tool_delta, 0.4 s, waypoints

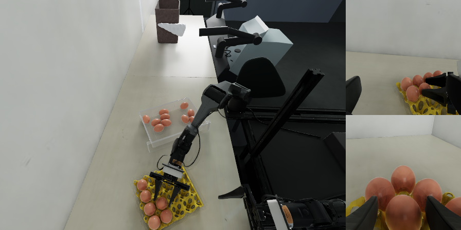R -36 668 168, -34 25 -91, -94 0 35, 53. L 149 512 83, -99 12 -3, -4 -5 100, 98. Camera 736, 0 75 67, 100 0 0

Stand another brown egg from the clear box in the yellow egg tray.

R552507426470467500501 L500500500500500500500
